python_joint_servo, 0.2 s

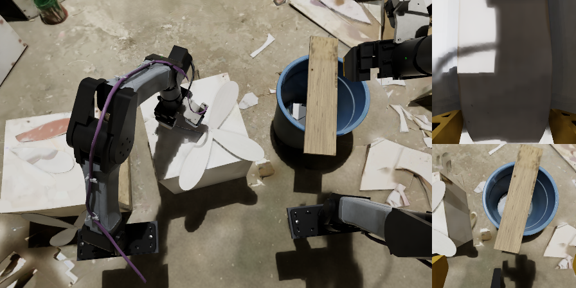R joints -12 77 98 -83 -6 -11, 277 -320 685, 47 1 -88, 2 -100 0, 93. L joints -25 129 87 -50 0 98, 362 111 341, -3 2 -100, -84 55 4, 66. Camera -3 15 1169, 29 -2 -96, -10 -100 -1
right.servo_j([-0.206, 1.348, 1.712, -1.454, -0.100, -0.192])
right.gripper.move(0.093)
left.servo_j([-0.441, 2.252, 1.517, -0.873, -0.004, 1.710])
left.gripper.move(0.066)

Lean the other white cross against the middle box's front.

left.servo_j([-0.438, 2.191, 1.555, -0.945, 0.000, 1.705])
left.gripper.move(0.059)
